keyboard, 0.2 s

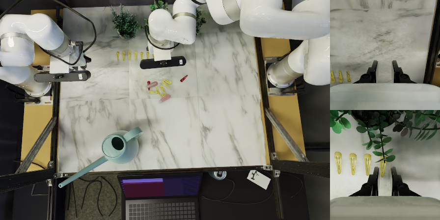R -17 923 422, -1 100 9, 99 0 11, 17. L -337 841 326, 0 100 0, -100 0 -3, 23. Camera 967, 0 98 17, 100 0 0

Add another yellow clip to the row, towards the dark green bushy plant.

R> d13 r9 s41 k1 q11 l1 x4
